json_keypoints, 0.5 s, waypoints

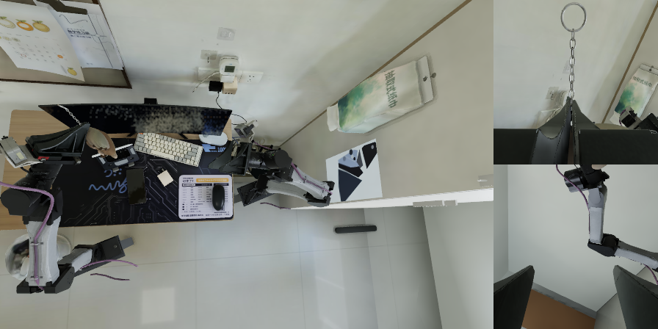R 112 -148 514, 37 87 32, 38 17 -91, 81. L 299 149 639, 47 -71 52, -88 -32 34, 1. Camera -3 -4 1347, 10 -27 -96, -37 -90 21
{"right": {"points": [67.4, -252.4, 475.0, 92.3, -156.5, 559.3, 130.9, -139.0, 468.1]}, "left": {"points": [243.4, 234.9, 576.1, 290.1, 146.1, 642.6, 308.4, 152.8, 635.5]}}

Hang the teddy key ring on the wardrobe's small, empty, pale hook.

{"right": {"points": [64.0, -194.5, 469.9, 82.9, -149.3, 590.3, 102.6, -80.9, 520.1]}, "left": {"points": [182.1, 92.1, 594.9, 191.8, 37.3, 701.7, 211.0, 34.8, 696.8]}}
